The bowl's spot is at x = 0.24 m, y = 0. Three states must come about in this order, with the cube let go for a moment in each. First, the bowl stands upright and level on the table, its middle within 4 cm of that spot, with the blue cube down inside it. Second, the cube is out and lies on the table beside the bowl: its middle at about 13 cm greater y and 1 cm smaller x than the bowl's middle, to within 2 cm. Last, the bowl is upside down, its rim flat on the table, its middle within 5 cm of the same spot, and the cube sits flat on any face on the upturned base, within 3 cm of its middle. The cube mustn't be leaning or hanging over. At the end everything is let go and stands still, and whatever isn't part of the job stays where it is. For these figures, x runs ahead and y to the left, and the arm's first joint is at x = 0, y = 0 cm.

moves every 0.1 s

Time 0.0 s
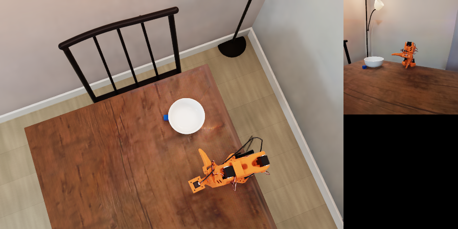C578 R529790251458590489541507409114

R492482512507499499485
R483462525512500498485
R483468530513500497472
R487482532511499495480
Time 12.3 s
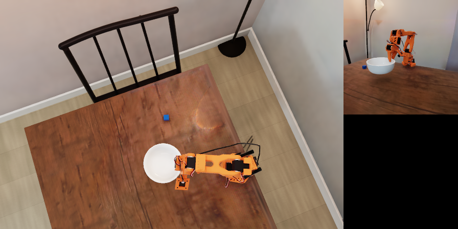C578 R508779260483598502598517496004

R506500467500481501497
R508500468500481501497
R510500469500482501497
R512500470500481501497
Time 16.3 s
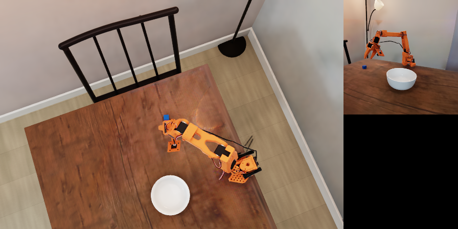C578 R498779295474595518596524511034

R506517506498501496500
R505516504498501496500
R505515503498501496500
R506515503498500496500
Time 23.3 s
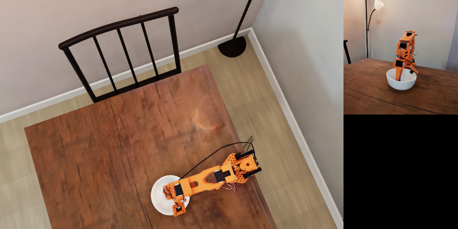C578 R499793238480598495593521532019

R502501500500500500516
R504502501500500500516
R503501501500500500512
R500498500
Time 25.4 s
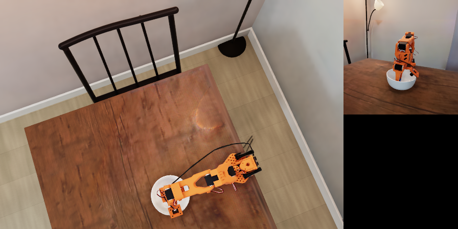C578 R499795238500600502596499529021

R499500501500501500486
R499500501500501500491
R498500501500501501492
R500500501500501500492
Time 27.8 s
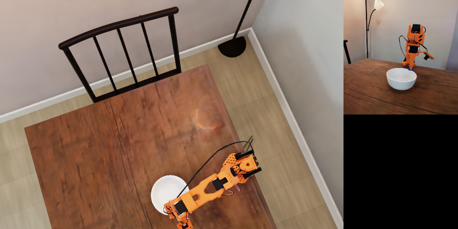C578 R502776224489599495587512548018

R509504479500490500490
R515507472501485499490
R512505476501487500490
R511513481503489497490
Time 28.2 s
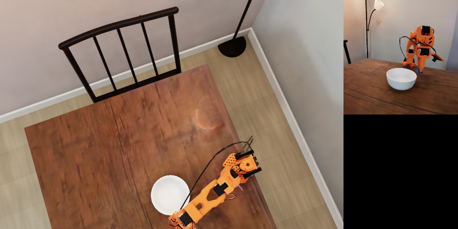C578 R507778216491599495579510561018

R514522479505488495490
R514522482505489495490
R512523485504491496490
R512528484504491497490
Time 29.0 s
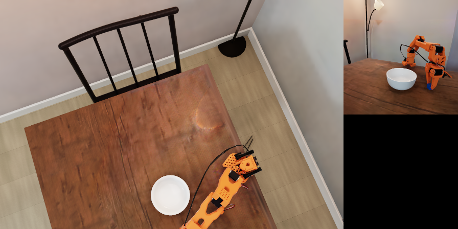C578 R513795205498600500566501575018

R504507501
R503502501501499499517
R505502502501499499517
R504501502500499500513
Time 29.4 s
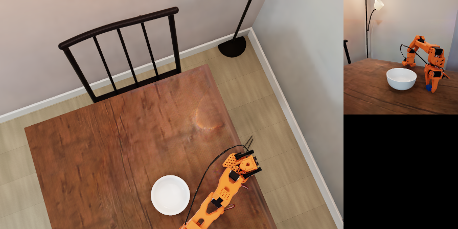C578 R515797206499600503565499576032

R502499500
R496479504498499501500
R493460509497498502500
R488458516493494507500
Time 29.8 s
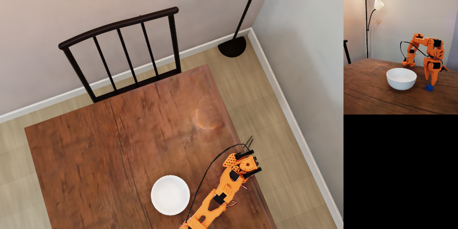C578 R513786209496600499562503578033

R484465523491491511500
R486478527493491512500
R487486526494491513500
R490493528497492513500
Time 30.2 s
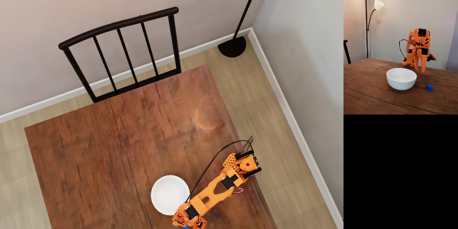C578 R508778218481597488550520584033

R492497527498492515500
R493500527499492515500
R495501527501493515500
R496500526503494515500
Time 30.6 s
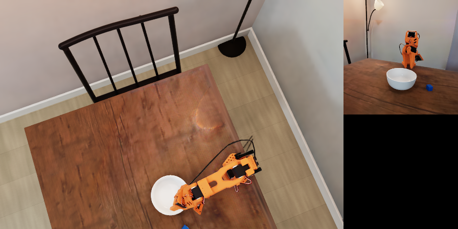C578 R504776231458589483531532589033

R497500525504494515500
R499500524506494515500
R500500523507495514500
R500501513504498508500
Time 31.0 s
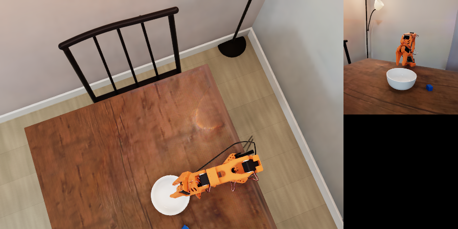C578 R503776240443581485518530594033

R501502511504498507500
R501501514506497509500
R502501514506498508500
R501503511505498507500
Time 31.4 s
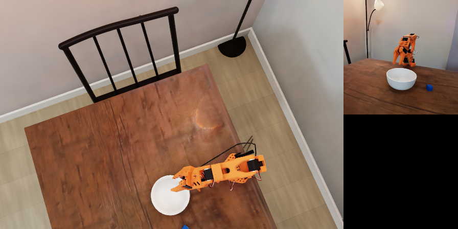C578 R503777246433574489512524596033

R501505508504498505500
R502504506504499504500
R501504506504499504500
R501504506504499504500
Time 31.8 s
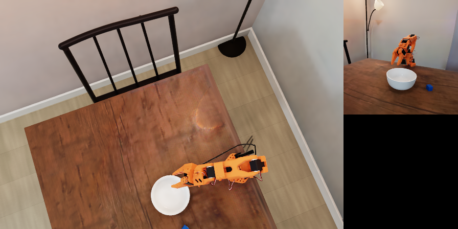C578 R503778249429570492509520598033

R502504506504499503500
R501503505503500502500
R501502502
hold
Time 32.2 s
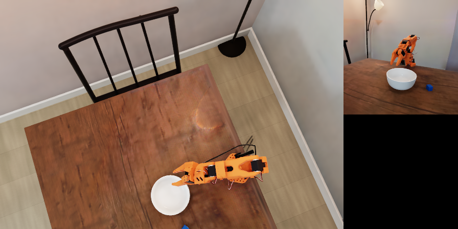C578 R504779250427568494508517598033

hold
hold
R497509499
R494519499
R496526499500500497500
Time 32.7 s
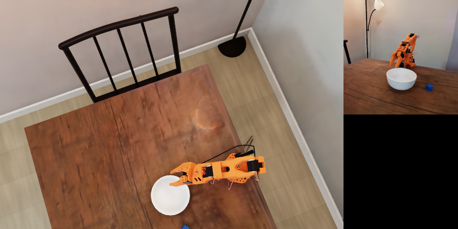C578 R501782250424565494507518598033

R496526499500500497500
R498516495500497497479
R500506490500495497479
R499500493500497500474
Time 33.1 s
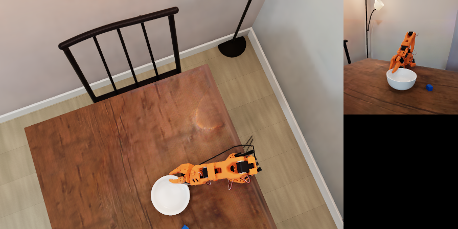C578 R501788249426567493506517598016

R500501497500499500484
R501501499500500499495
hold
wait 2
R500486499
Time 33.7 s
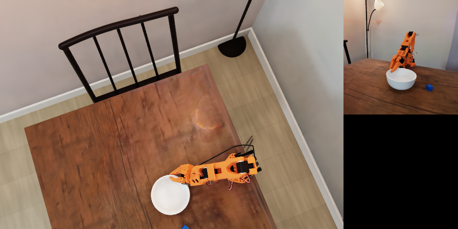C578 R501788248426567492505517598004

R500471500
R497476499
R493484499499500507497
R495490499499500505497
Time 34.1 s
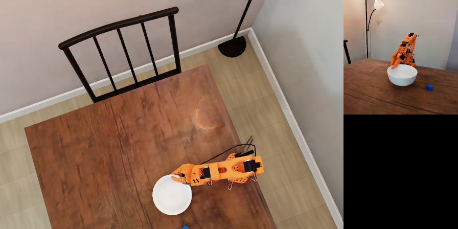C578 R502784249431572493506516599004

R496492499500500504497
R496492499500500504497
R496493499499500504497
R496494499500500503497
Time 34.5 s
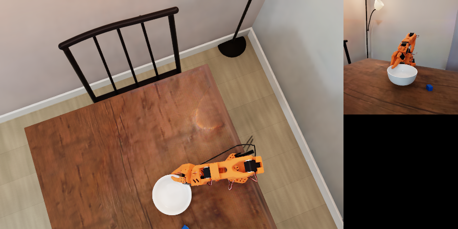C578 R502783249430571493506516598004

R497495499
R498497500
hold
hold
R498495491496499506497
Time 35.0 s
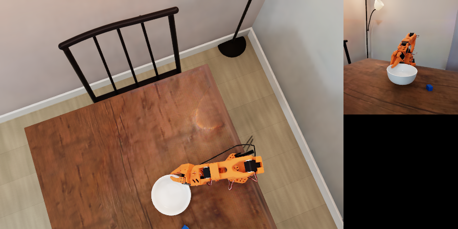C578 R501782248428569492504517599004

R496491482491497512497
R497490478489496514497
R499492479489496512497
R500492479488495511497
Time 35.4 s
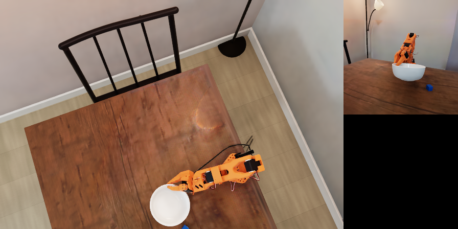C578 R499776239416549478493531595004

R501493480488495510497
R502495480488495509497
R502495480487494508497
R502499489492497503497
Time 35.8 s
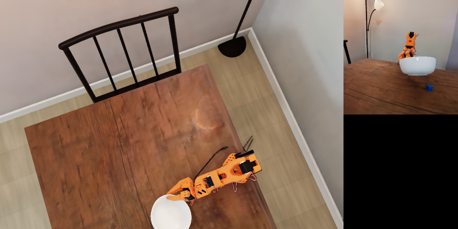C578 R499772231412531464480544587004

R502504497486503493497
R501505500474508487497
R501503500465510484497
R502503500461512481497
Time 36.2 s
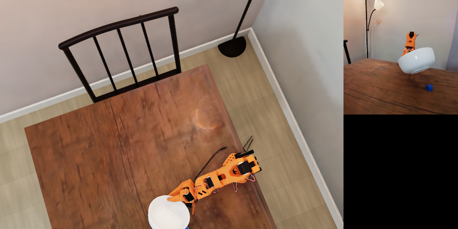C578 R499772230412531463497574568004

R502503501460512480497
R501504500460512480497
R501503500459512480497
R501503500460512479497
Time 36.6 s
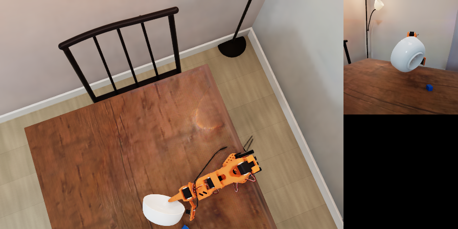C578 R499773230414533461535594501004

R501502501460513480497
R501501500460513480497
R500499499460513481497
R500499499460513481497
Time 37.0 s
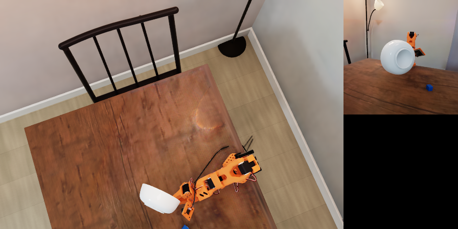C578 R500774231415535460553560441004

R500498499460514481497
R500497499460514482497
R499497499460514482497
R499497500460515482497
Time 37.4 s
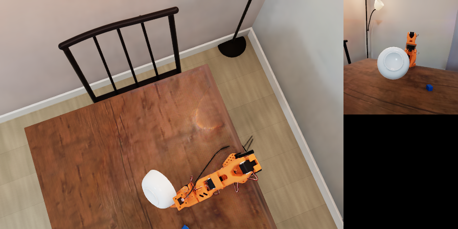C578 R500774231416535459543497410004

R499497500465513484497
R499497499470511487497
R499499495478505497497
R500501492485500505497
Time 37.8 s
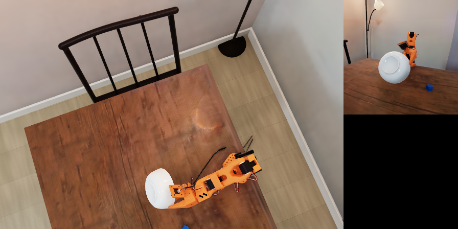C578 R499772229414526457529456415004

R503507491487498504497
R504512492487498502497
R503509492487498502497
R503509493490498501497
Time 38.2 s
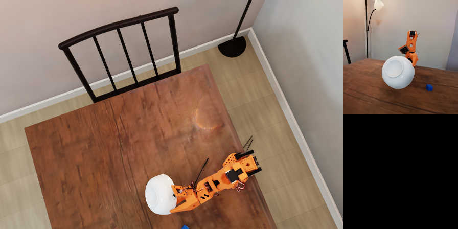C578 R500775226414512451534443426004

R501505494491498502497
R501503494491498502497
R502505494490497501497
R502505494490497501497
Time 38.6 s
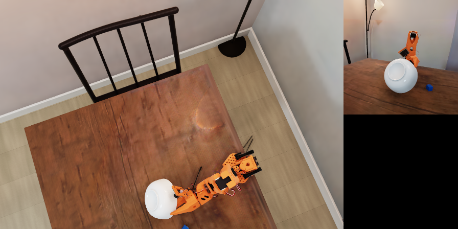C578 R500775223415501447538433436004

R502504497495498501497
R501503499
hold
hold
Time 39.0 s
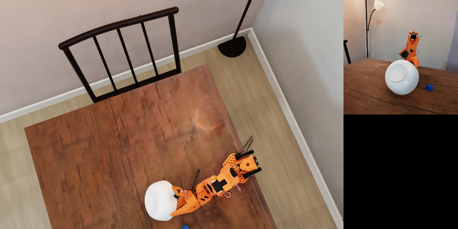C578 R500776222415499447540432438004

hold
hold
hold
hold
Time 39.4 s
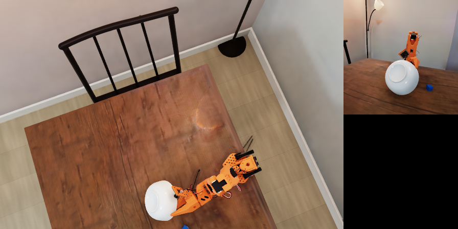C578 R500776222415499447540432438004

R501501501500500500515
R500501500500500500515
R507510500505498495513
R515519501511497491505
